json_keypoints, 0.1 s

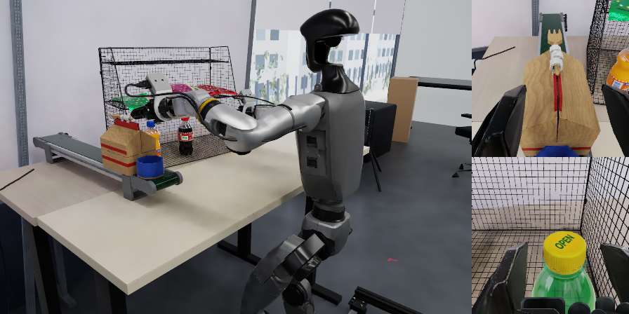R 492 -209 150, 97 -18 -18, -19 -98 -1, 56. L 386 309 246, 97 -2 -25, -2 -100 0, 55. Camera -401 902 443, 59 -75 -32, -78 -62 1
{"right": {"points": [376.4, -186.8, 171.6, 499.5, -171.5, 150.3, 485.4, -245.8, 149.9]}, "left": {"points": [269.7, 311.2, 275.7, 385.3, 271.8, 245.8, 386.6, 346.8, 246.1]}}

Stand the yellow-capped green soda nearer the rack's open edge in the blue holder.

{"right": {"points": [376.4, -187.0, 171.7, 499.5, -171.4, 150.5, 485.4, -246.2, 150.0]}, "left": {"points": [269.2, 312.5, 275.3, 384.9, 273.1, 244.9, 385.9, 349.1, 245.5]}}
